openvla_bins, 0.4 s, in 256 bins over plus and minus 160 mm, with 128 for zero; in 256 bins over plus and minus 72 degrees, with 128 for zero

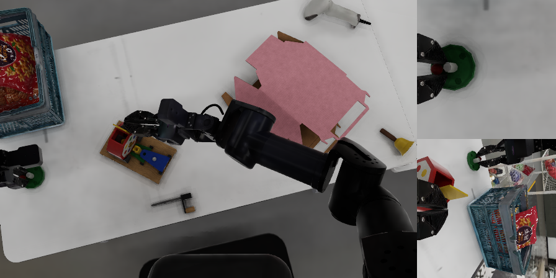R -204 -42 1086, -89 -8 46, 21 -95 25, 0. L -521 107 1152, 1 25 97, 21 94 -25, 16. Camera 1170, 0 -25 -97

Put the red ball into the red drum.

128 128 128 128 128 128 0 173 107 89 134 129 107 25
